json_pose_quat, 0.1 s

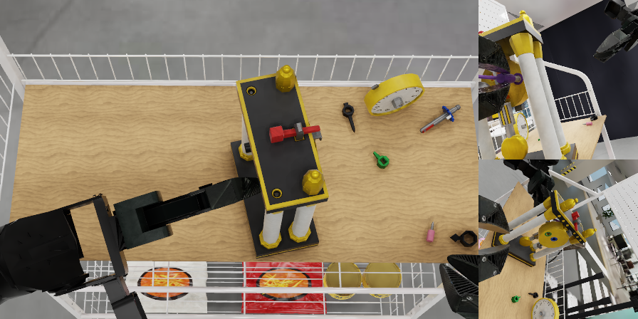R 425 -208 187, 61 74 -28, 63 -67 -39, 15. L 530 11 165, 31 -95 4, 29 5 -96, 13. Camera 238 30 1025, 35 0 -94, 1 -100 0
{"right": {"position": [0.425, -0.208, 0.187], "rotation": [0.361, -0.778, -0.184, -0.480], "gripper": 0.015}, "left": {"position": [0.530, 0.011, 0.165], "rotation": [0.217, -0.008, 0.692, -0.689], "gripper": 0.013}}

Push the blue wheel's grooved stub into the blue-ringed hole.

{"left": {"position": [0.531, 0.005, 0.165], "gripper": 0.000}}
